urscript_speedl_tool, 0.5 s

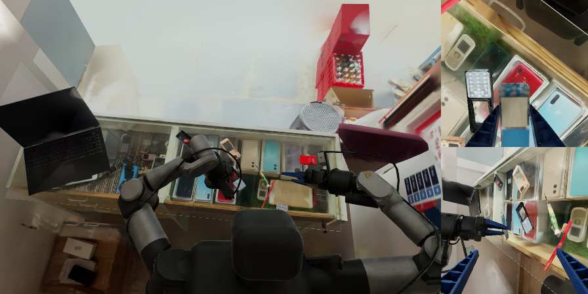R 250 1003 348, -80 51 32, 54 84 3, 100. L -8 1113 356, 26 96 -13, -83 16 -53, 35. Camera 1172, -2 90 43, 100 2 0

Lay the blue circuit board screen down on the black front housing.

speedl(in_tool([0.000, 0.001, -0.001, 0.00, 0.00, 0.00]), a=5) # right
rq_move(0) # right
speedl(in_tool([-0.004, -0.005, 0.016, -0.24, -0.03, -0.07]), a=5) # left
rq_move(195) # left
